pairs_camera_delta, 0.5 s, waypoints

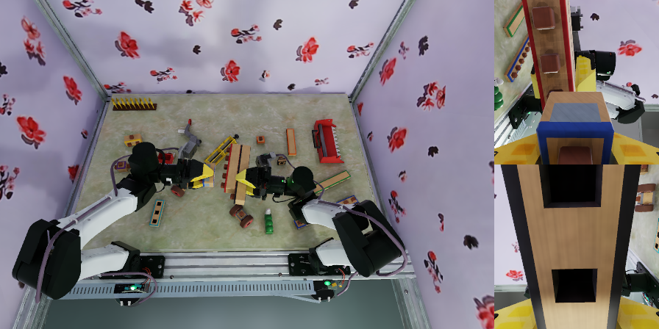R -23 48 777, -99 -12 -3, -9 52 85, 31. L -110 33 756, 100 5 8, 9 -45 -89, 31. Camera 912, 2 -48 -88

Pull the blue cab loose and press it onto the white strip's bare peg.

R: position x=-4 y=+2 z=-8 rotation rx=+1.6 ry=-1.5 rz=-0.5 grip=-31 | L: position x=-4 y=+16 z=+1 rotation rx=-2.9 ry=+1.1 rz=+3.6 grip=-31
